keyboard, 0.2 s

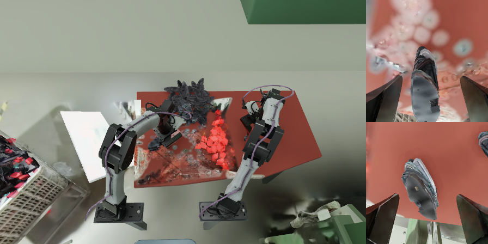R 383 888 508, -10 99 11, 86 3 51, 87. L -88 933 482, 22 97 10, 55 -4 -83, 87. Camera 969, 1 84 54, 100 -1 0

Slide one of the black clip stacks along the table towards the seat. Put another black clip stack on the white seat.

R> a2 f2 s9 q8 L> a1 f10 k1
